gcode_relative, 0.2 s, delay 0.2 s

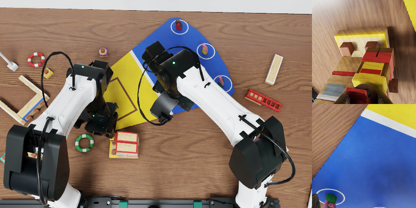R 333 -47 137, 18 -15 -97, 56 83 -2, 79. L 222 157 94, -33 -19 -93, 93 -24 -28, 20. Camera 15 40 893, 36 -3 -93, 0 -100 3

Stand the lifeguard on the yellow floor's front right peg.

T1 G91 G1 X0.0 Y0.0 Z0.0 A0.0 B0.0 C0.0 S80.2
T2 G91 G1 X3.5 Y-1.8 Z9.6 A-0.3 B-1.0 C-0.1 S10.4
